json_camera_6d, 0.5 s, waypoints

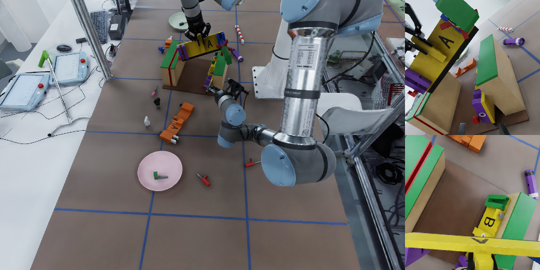R -8 -475 1278, 20 44 87, 95 -29 -7, 21. L 63 -229 1238, -23 -50 83, 79 40 46, 45. Camera 1026, 0 -58 -82
{"right": {"position": [-0.008, -0.475, 1.278], "rotation": [-0.222, -0.848, 0.482, 0.954, -0.291, -0.072], "gripper": 0.021}, "left": {"position": [0.063, -0.229, 1.238], "rotation": [0.567, -0.765, -0.307, 0.791, 0.401, 0.462], "gripper": 0.045}}

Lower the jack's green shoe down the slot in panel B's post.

{"right": {"position": [-0.017, -0.482, 1.277], "rotation": [-0.426, -0.757, 0.496, 0.895, -0.433, 0.108], "gripper": 0.000}, "left": {"position": [0.042, -0.242, 1.268], "rotation": [0.433, -0.809, -0.398, 0.899, 0.359, 0.249], "gripper": 0.046}}
